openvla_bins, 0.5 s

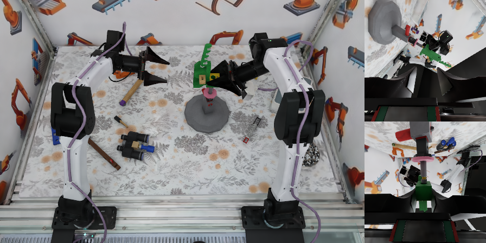R 96 -140 925, -83 32 46, 3 84 -54, 35. L -61 -171 948, 98 9 19, 17 -87 -47, 59. Camera 948, 1 -50 -87

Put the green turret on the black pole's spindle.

128 129 131 128 128 129 0 128 128 128 128 128 128 166
